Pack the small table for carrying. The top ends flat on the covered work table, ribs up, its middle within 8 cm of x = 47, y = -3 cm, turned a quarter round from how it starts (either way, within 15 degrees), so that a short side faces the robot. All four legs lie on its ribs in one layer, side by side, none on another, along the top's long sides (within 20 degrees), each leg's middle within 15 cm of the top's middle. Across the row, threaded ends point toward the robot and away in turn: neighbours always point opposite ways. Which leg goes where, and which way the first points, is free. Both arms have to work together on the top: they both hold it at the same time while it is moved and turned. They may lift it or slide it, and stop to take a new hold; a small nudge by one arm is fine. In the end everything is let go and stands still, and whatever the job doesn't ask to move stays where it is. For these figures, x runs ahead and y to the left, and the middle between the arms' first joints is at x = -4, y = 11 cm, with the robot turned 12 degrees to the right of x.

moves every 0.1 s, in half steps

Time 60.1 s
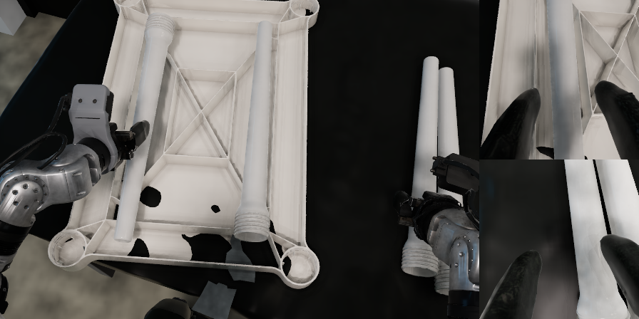C566 R567664307512583555598500479048e553617240 L458653336519566573598483490042e421630268

R529502497
R529502497
R530502494498504496500
R526500496500504496500
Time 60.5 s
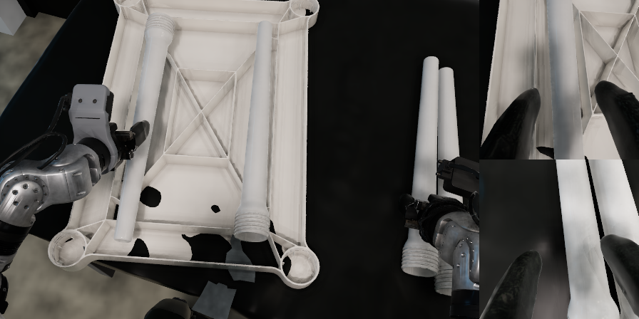C566 R569666307512583555598500479048e554617240 L458653336519566573598483490042e421630268

R523496497
R517494499
R516496496
R514494498
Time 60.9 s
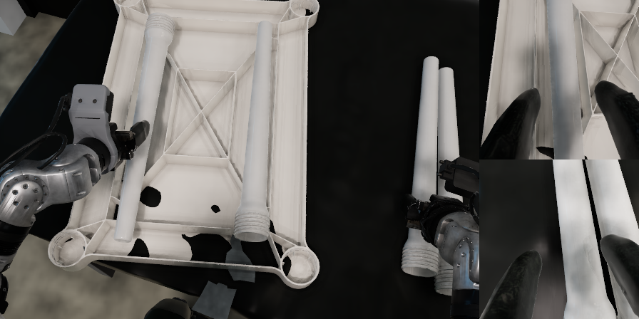C566 R570666307513583555598499479048e554617240 L458653336519566573598483490042e421630268

R514494496
R512496497
R506496500
R504498500
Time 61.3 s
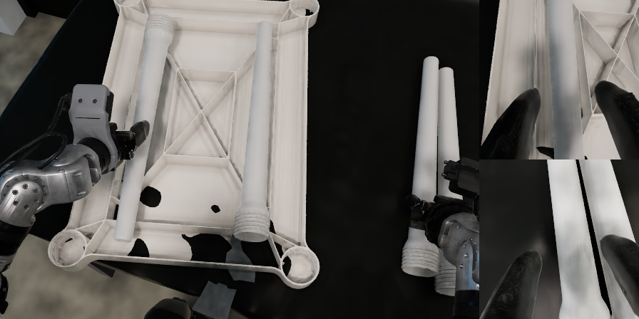C566 R571665307514582555597498478048e554617240 L458653336519566573598483490042e421630268

hold
hold
hold
hold
R498520501
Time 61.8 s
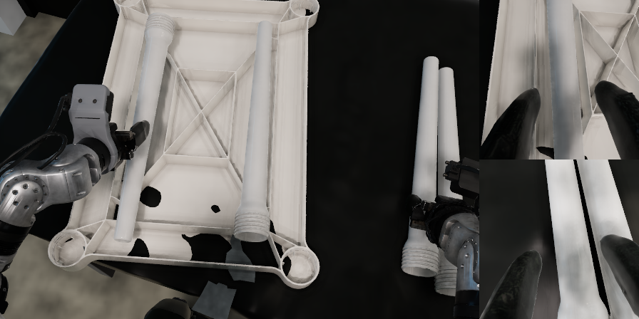C566 R572666307514582555597498477048e554617240 L458653336519566573598483490042e421630268

R498536501
R498540501
R497538497
R498536496
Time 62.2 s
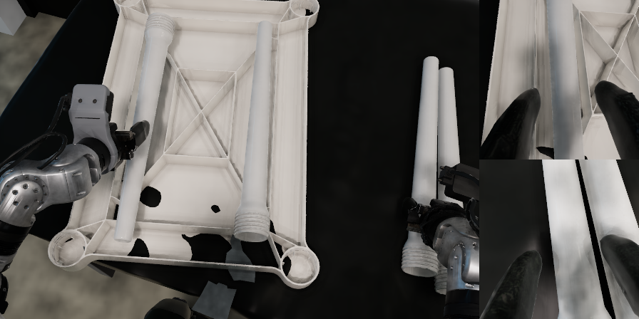C566 R572671307515582556597498477048e552619240 L458653336519566573598483490042e421630268

R497534497
R497526497
R495524498
R495524498
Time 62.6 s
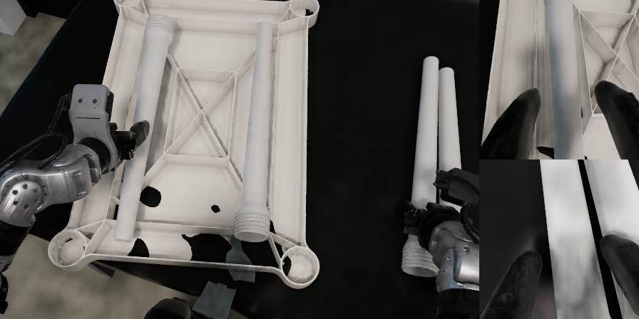C566 R572674307515582556597498477048e551620241 L458653336519566573598483490042e421630268

R496526495
R496520495
R497516497
R494518496
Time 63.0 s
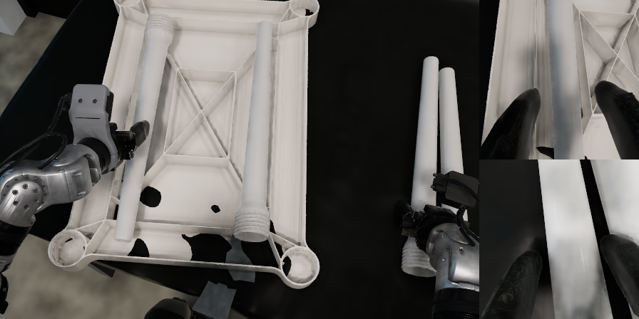C566 R572677307515582556597498476048e550621242 L458653336519566573598483490042e421630268

R496516495
R495510498
R494510496
R493508499
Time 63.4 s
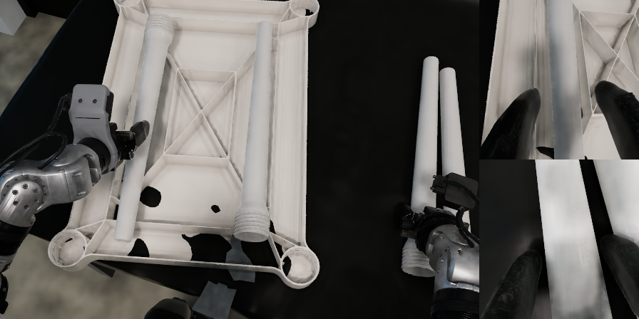C566 R573677307515582556597498476048e550621242 L458653336519566573598483490042e421630268

R493508499496498502460
R492508497496498502460
R493504499498500501463
R493504499498500501463
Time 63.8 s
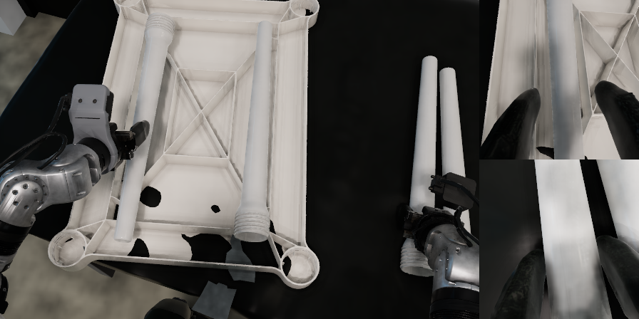C566 R572678307515582555597498477038e550621242 L458653336519566573598483490042e421630268

R495504498498500501463
R497504499
R497504499
R497504497
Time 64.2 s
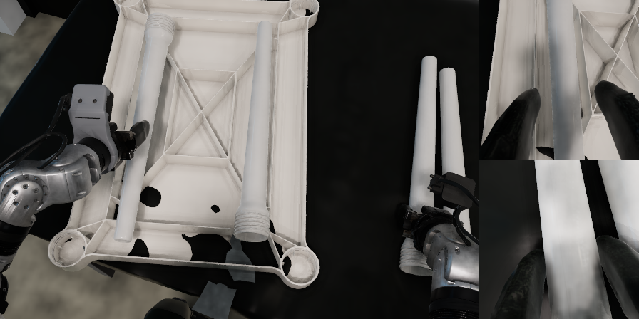C566 R572678307515582555597498477038e550621242 L458653336519566573598483490042e421630268

R498502496
R499502498
hold
hold
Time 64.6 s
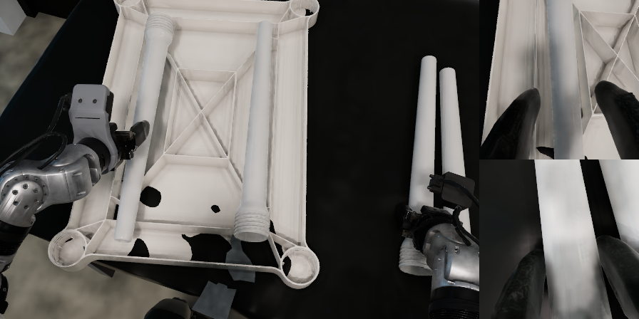C566 R572678307515582555597498477038e550621242 L458653336519566573598483490042e421630268

hold
hold
R499484498 L503494501502508499500
R499464498 L506486500503514501500
R496436502502498499490 L510478498501524502500
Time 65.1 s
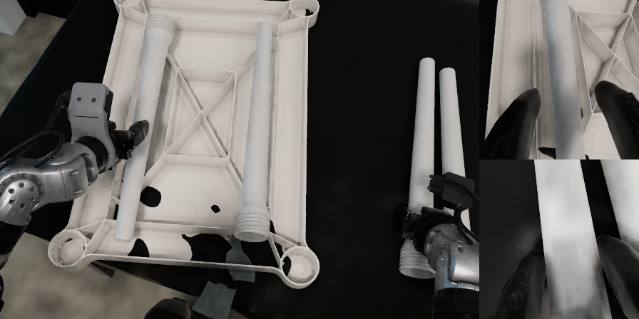C566 R571676305514584552597498477038e551620241 L458652336522566572598484485042e420629268

R497416508505496496490 L514472498501528502500
R496416512507494497490 L514474498500526500500
R482428514507484491490 L516472498500530500517
R472432516507474486490 L518466497500534500517
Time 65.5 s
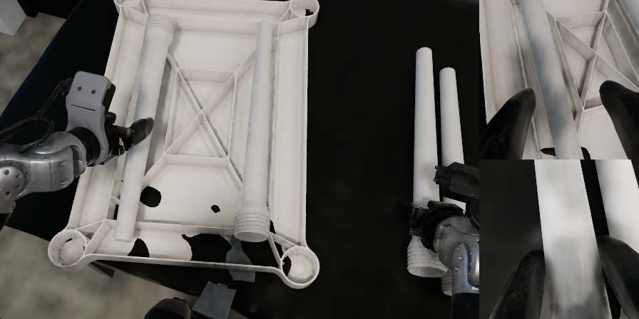C566 R569666305513584552599495484038e554617239 L461647335534566568594485468054e417623270

R464438517508466482490 L516460498503538501510
R460448512507464480490 L517462495501538502500
R456450514509462479490 L516464496501540502500
R458448513510462478490 L517466495501540502500
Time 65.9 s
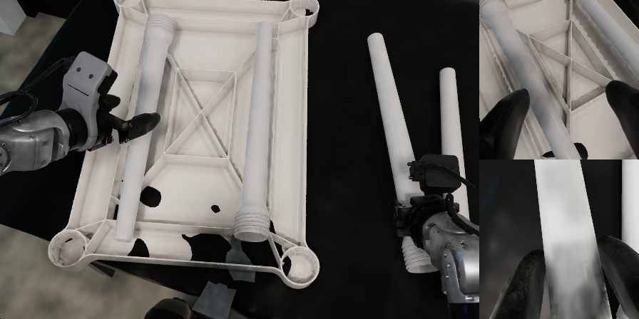C566 R561660304509583554599486506038e556614237 L465639334549564559583486445059e416616273

R460454512510460478490 L514470496501538502500
R457454516512460478490 L514470496501538502500
R455460517517458478490 L513476495502538504500
R453462517519458479490 L515482494502538504500
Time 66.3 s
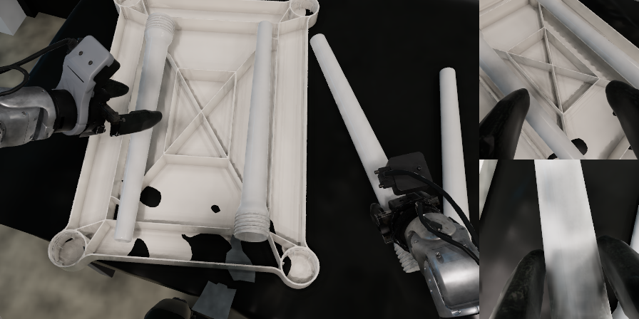C566 R553656304504581558592474529038e558611235 L469633332562564545567488427059e416609276

R455464517519458479490 L516492491502538504500
R452468515519458479490 L514500492502538504500
R454468515520456481490 L513502490502538504500
R453466517523456482490 L514500492503538503500
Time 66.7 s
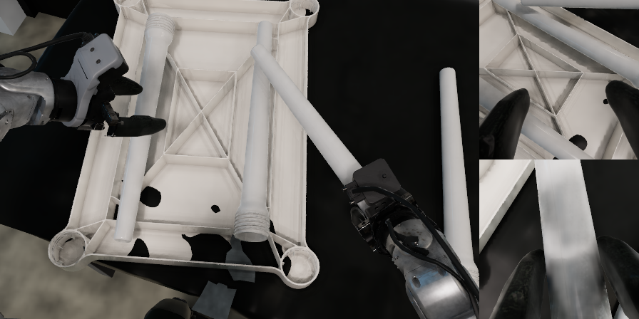C566 R545654304497578562579463549038e559610233 L472632329570565530547489412059e418607278

R452468515524456484490 L515500489503538503500
R450470516525456483490 L517500489503538503500
R450472516526456485490 L520502485503540503500
R450474514526456485490 L521502483503540503500
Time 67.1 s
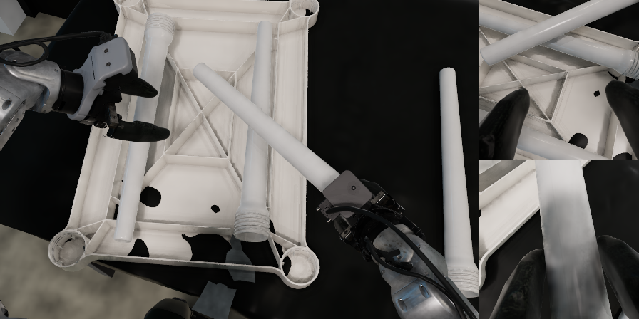C566 R536653304487573567561452564038e559608232 L476632326574566513525491403059e421606281

R449476513527456487490 L521502478502540506500
R450476510527456487490 L520500474502538506500
R450478510528456488490 L523500471503538507500
R449478508527456491490 L524502468505538507500
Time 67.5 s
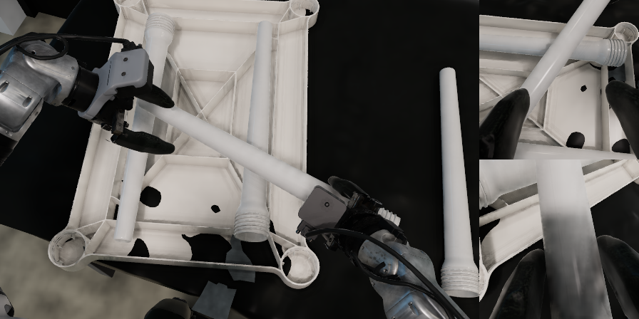C566 R528652305474566570540441570038e560609231 L480633320573569496501493400059e424606284

R456478508526462494490 L525506466505534507500
R463480509522468495490 L521510467505528507500
R469480509518474497490 L518506471504522505500
R475480508516480498490 L517502478504518505500
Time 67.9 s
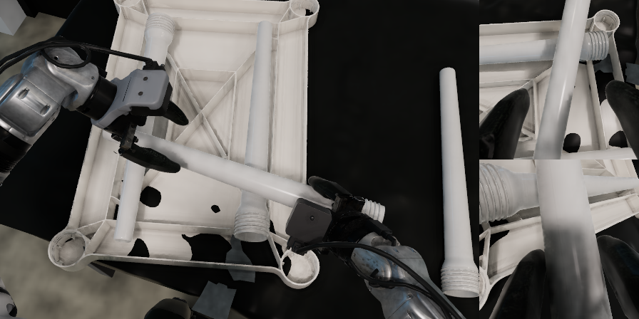C566 R522652304464562570526435571038e559609231 L482635314568572486486494401059e425607285

R482478508514486498490 L514500486503512503500
R484478509513488501490 L512500488503510501500
R485480511513488501490 L511500489503508501500
R485480511513488501490 L512500486503508501500
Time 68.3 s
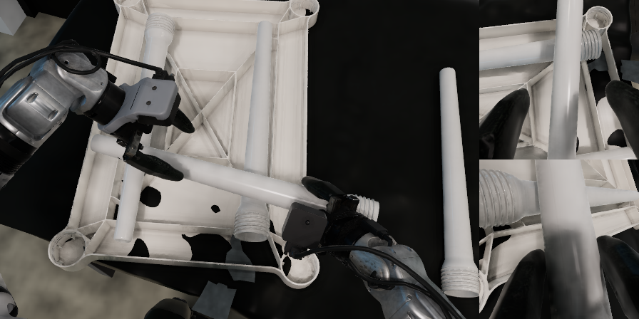C566 R520652304460560569521432571038e559610232 L484636312566573482480495402059e426607285

R486480508513488501490 L512502486503508501500
R486478508513490499490 L512502488503508501500e502488504
R489478509511492500490 L508502494e501488502
R490480508509496501490 L505498496
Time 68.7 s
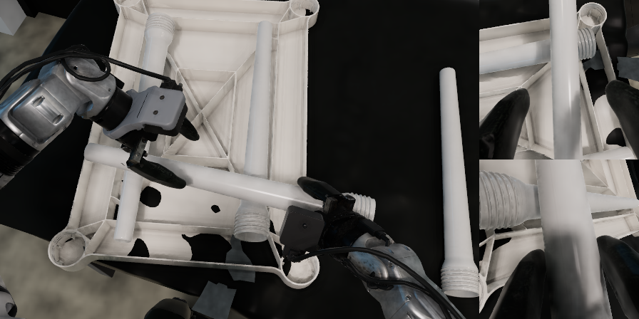C566 R519652304458559569517431570038e559610232 L485637310563575480476495403059e426606285

R493478509508496503490 L504496498
R493480509508496503490 L503492501
R495480509508498503490 L503494503
R493478509510498502490 L503494503
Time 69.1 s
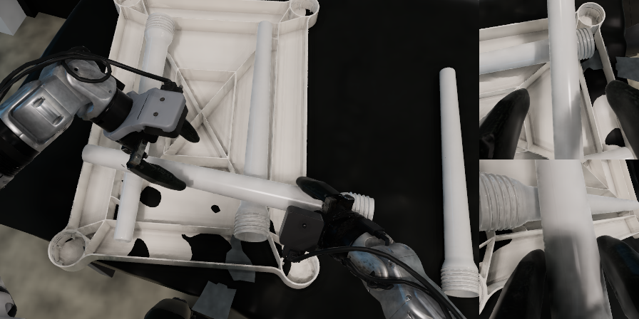C566 R518652305457558569517430570038e559610232 L485638309563575480475495403060e426606285

R495480509507498501490 L503494503
R498486505 L503496501
R499492503
hold
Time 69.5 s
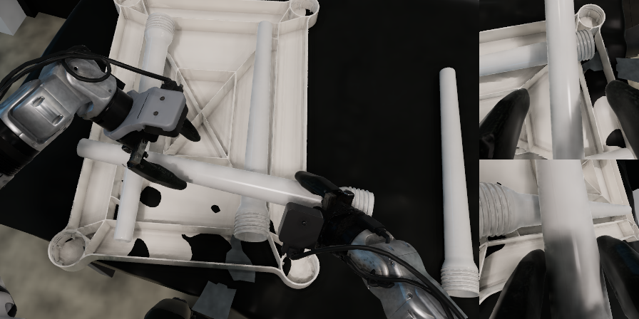C566 R518649306456556570517429568038e559610232 L485637309564574480475495403060e426606285

hold
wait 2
L500520500
L500536500
L500544500
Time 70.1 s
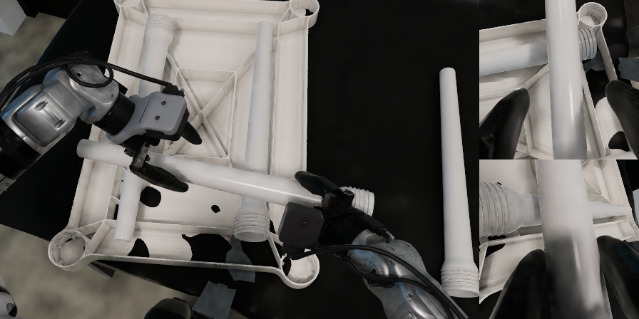C566 R518649306456557570517429568038e559610232 L485640309565574480475495403060e426607285

L498530501
L497528499
L497528499
L497530499
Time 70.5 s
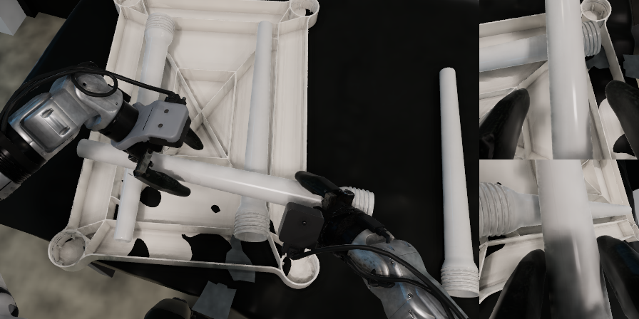C566 R518649306456557570517429568038e559610232 L486644309565573480476496403060e426609285

L496526500
L495522498
L497522497
L497522499
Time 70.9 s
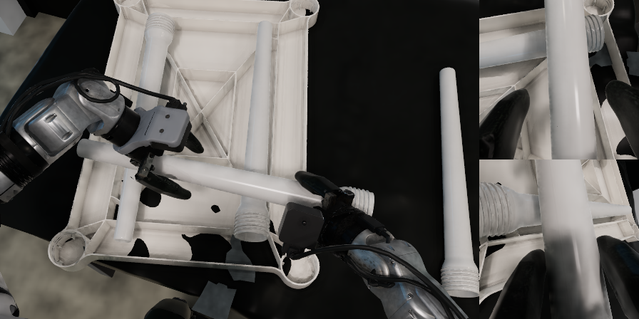C566 R518649306456557570517429568038e559610232 L486647309565574480476496403060e426610284

L497520499
L495516498
L497512497
L497510497499500503460
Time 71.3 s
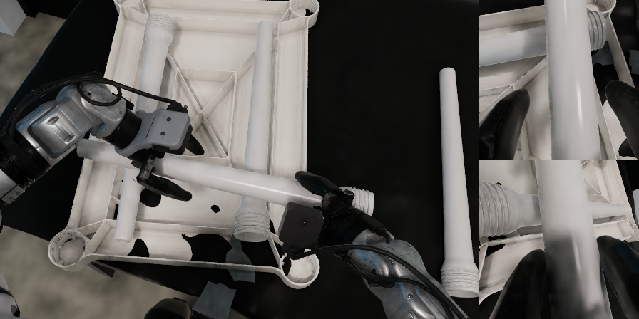C566 R518649306456557570517429568038e559610232 L486649310565574481476496403053e426611284

L497508497499500503460
L497508497499500503460
L496508500499500503468
L496508500499500503468
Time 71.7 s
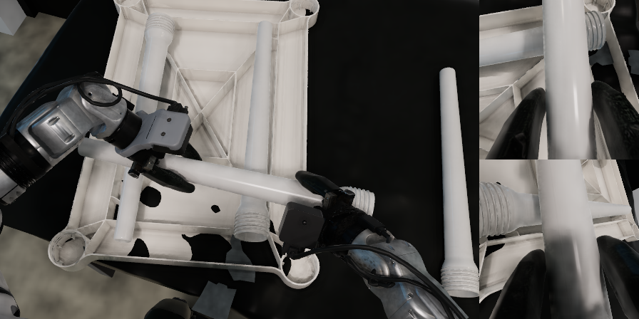C566 R518649306457557570517429568038e559610232 L486649309565573480475495403032e426611284

L496506500499500503468
L496506500
L496504500
L497504499
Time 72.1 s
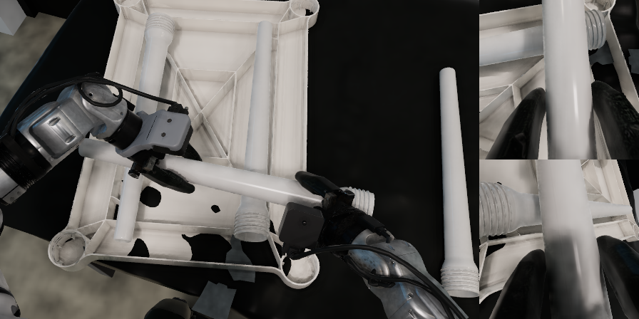C566 R518649306456557570517429568038e559610232 L486649309565574480475496403032e426611284

L497504499
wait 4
R501500502503500501526
R501500502503500501526
R503500501500500500522
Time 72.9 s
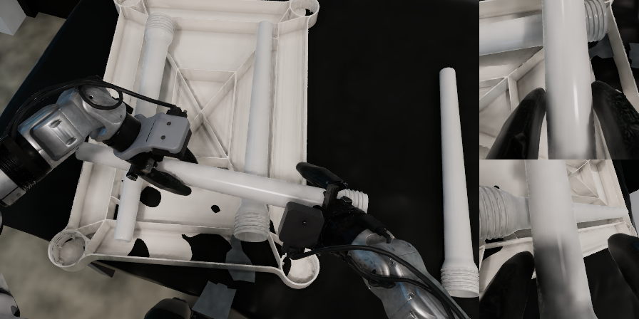C566 R518648306455555571517428567061e559610232 L484652309562576480477494403032e426611284

R503506497 L507488501
R503508497 L509486501502502495490
R502506499 L509488501
R501504497 L505490502
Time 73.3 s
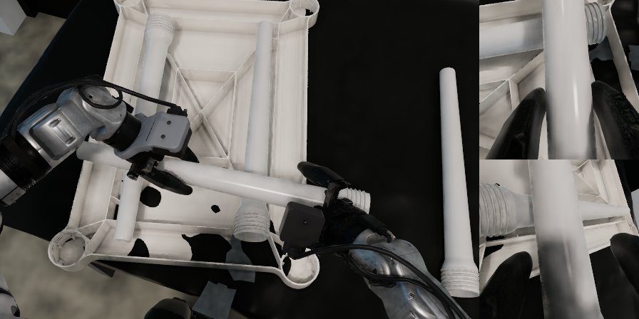C566 R518649306456556570517428568063e559609232 L485651309563575480476494403032e426611284

R496490484 L503494501
R492474471 L503496501
R488456455499504503500 L503498503499496498490
R483448449496506506500 L502500504499490498490
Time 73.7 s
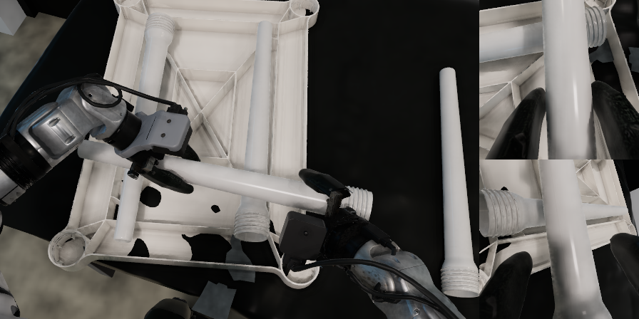C566 R518644300457557570517429568063e561606229 L485650310564574481477495403032e426611284

R489464468491514510500 L503500507497482497490
R495482489488520514500 L503502507496474495490
R505496502485524517500 L506502510494466492490
R509498505487526516500 L507502512494460490490
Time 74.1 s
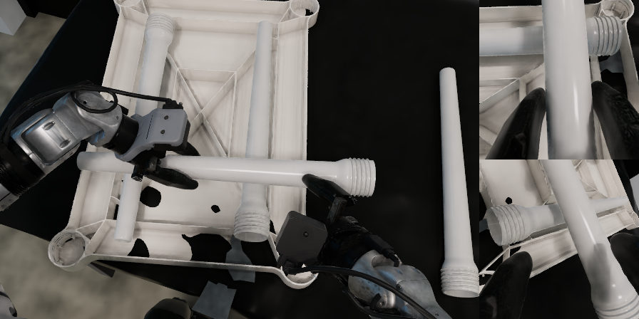C566 R517641298461559571530435570063e561604227 L486650312570571491493494400032e424612282

R509500507487526516473 L508500514494458490490
R509500507488526518473 L506498515495456489490
R510502509490526517485 L506498515496456491490
R510504509489526515500 L508498514496456491490
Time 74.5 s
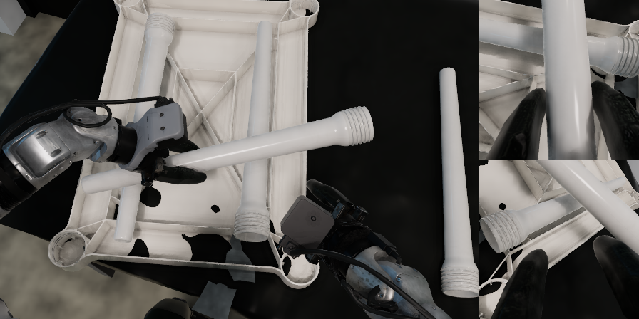C566 R519641299466560573547444568037e561605228 L488650315574567509520492402032e421613280

R509510507489528515500 L509498516497458493490
R510512509488528514500 L509500516498456494490
R511514511488528514500 L509500516498456494490
R513516510488528514500 L508502514497456497490
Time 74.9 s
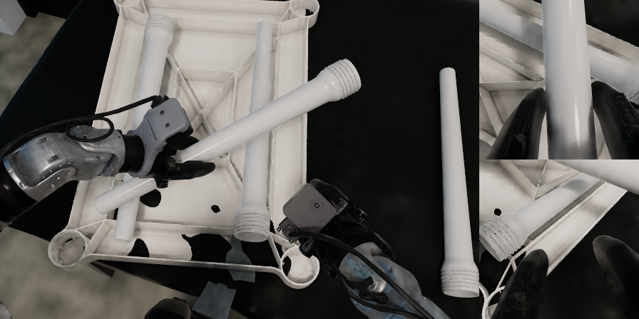C566 R520643301473562573562453563037e560609231 L490649320571564529545490411032e421617278

R514516512490530513500 L506502515497456497490
R514516512490530513500 L505504513497458497490
R514516512490530513500 L504504514497458497490
R514514512490530513500 L506504515496456500490e530542500
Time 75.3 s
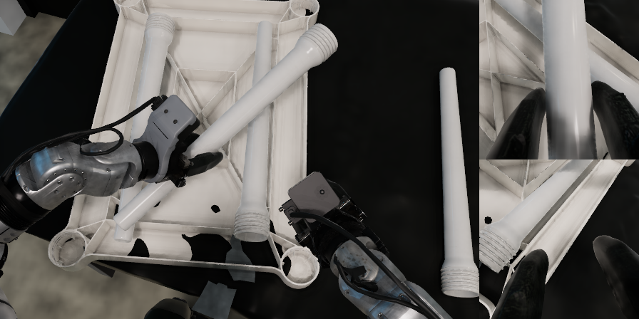C566 R521645303480564574576462553037e557613234 L491649324562563547567488427032e424622278

R512514512490530513500 L506504515494456500490e538544502
R512512512490530513500 L504506516494456502490
R512512514489530511500 L501508517494456502490
R512510514488530512500 L503508518494456502490
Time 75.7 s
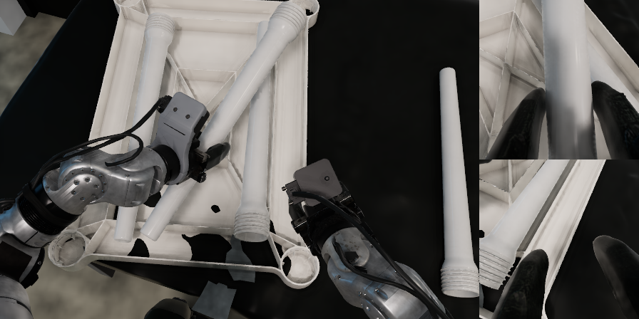C566 R522647306488567573587471540037e554618238 L493650327547565560585485449032e432629279

R512510512488528512500 L503506518494458500490
R512508512490528513500 L505510517492458501490
R509512516490528513500 L506516515490462502490
R509516516490528513500 L507516512490464502490
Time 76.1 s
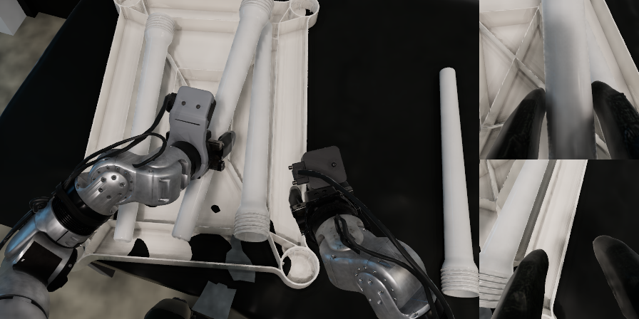C566 R524649309495571570595481526037e549622242 L493651331532568566595483473032e440632279

R507526517490528513500 L505520511491468504490
R507532517490528513500 L505524511493472503490
R505544517490528513500 L503542507497480503490e531520485
R505546517490526513500 L502552506499488503490e519524479
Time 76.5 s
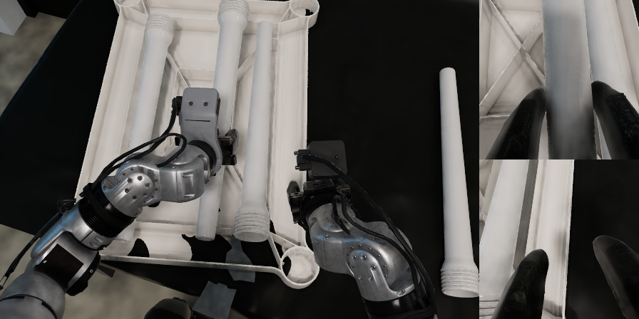C566 R524655312500575566599491511037e545625245 L494657333521572566598482489032e445635279

R505536513494518507500 L503542501501494502490
R505532511495514504500 L499534503
R501530508496512506500 L506532498
R498528510496512506500 L507534495
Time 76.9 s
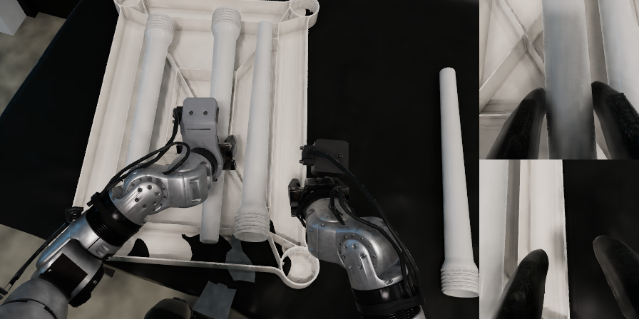C566 R526660314504577563600495501037e542627246 L493663334518572567598481493032e446637276

R497522508496508506500 L508528494503504503490
R496518506497506503500 L507524495503504503490
R496516506499506503500 L508520494503504503490
R492514508499504503500 L508520492
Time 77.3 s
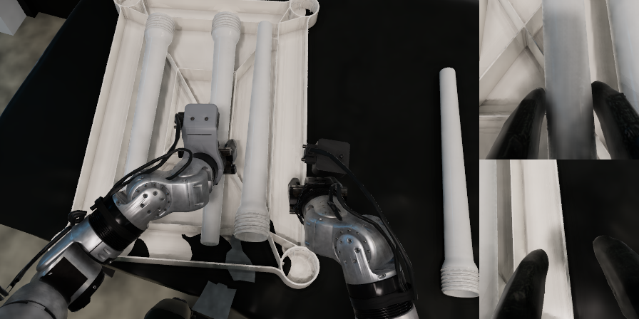C566 R526664315505579562600498495037e540628246 L493667334518571568598482493032e446638275

R494514507499504503500 L510520492
R496514506499504503500 L510520492
R494506507 L510512492
R493502503 L508508492
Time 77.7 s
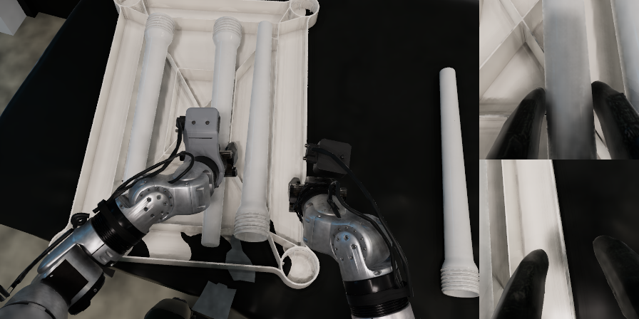C566 R527666316505579560600500492037e540628247 L493669334518571568598482493032e446639275

R492500501 L508506492501506502490
R490500502 L508506492501506502490
R490498502 L507506491
R492500501 L505506491
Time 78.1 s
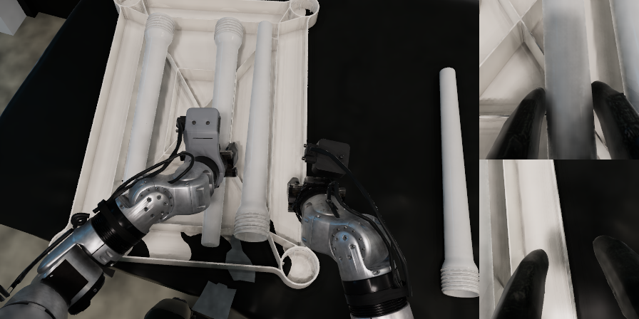C566 R526666316505579561600500492037e539628247 L493669334519571568598481492032e446639275

R494498500 L505504491
R494498502 L504504494
L502504495
L500504496
